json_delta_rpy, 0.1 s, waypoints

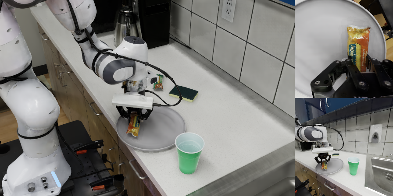R 344 37 30, -4 0 -100, -82 57 3, 33. Camera -30 -799 818, 37 72 -59, 89 -46 -1

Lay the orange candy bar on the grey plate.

{"arm": {"position": {"x": 20.7, "y": -4.4, "z": -9.5}, "rotation": {"roll": 0.1, "pitch": -2.0, "yaw": 1.4}, "grip": 0.00}}
